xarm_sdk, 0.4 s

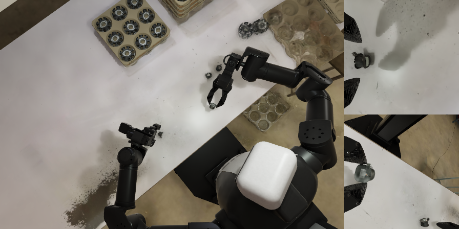R 334 -151 121, -38 58 -72, 90 42 -13, 34. L 401 187 53, -9 -22 -97, 49 -86 15, 64. Camera 341 126 1141, 9 -7 -99, -63 -78 0
right.set_servo_cartesian([333.6, -150.6, 121.2, -169.4, -43.1, 107.9])
right.set_gripper_position(316)
left.set_servo_cartesian([401.4, 187.1, 53.1, 171.0, 10.6, 28.1])
left.set_gripper_position(587)

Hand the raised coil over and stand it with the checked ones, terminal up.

right.set_servo_cartesian([373.0, -203.4, 75.1, -178.9, -20.7, 123.0])
right.set_gripper_position(0)
left.set_servo_cartesian([401.3, 187.0, 53.0, 171.0, 10.6, 28.1])
left.set_gripper_position(592)
